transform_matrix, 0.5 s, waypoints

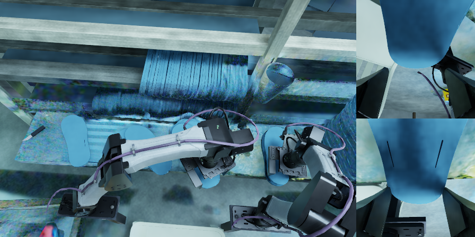R 167 -399 36, 17 -1 -99, -7 -100 0, 78. L 93 -108 170, 0 -1 -100, 52 -85 1, 87. Camera -93 1 858, 50 1 -87, 7 -100 3
right matrix: 0.983 -0.070 0.170 0.167 -0.069 -0.998 -0.012 -0.399 0.170 0.000 -0.985 0.036; gripper: 0.078
left matrix: 0.851 0.525 0.001 0.093 0.525 -0.851 -0.006 -0.108 -0.003 0.005 -1.000 0.170; gripper: 0.087

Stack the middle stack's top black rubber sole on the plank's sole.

right matrix: 0.985 -0.070 0.158 0.165 -0.071 -0.997 -0.001 -0.398 0.158 -0.010 -0.987 0.029; gripper: 0.087
left matrix: 0.892 0.451 0.007 0.098 0.451 -0.892 -0.019 -0.111 -0.002 0.021 -1.000 0.157
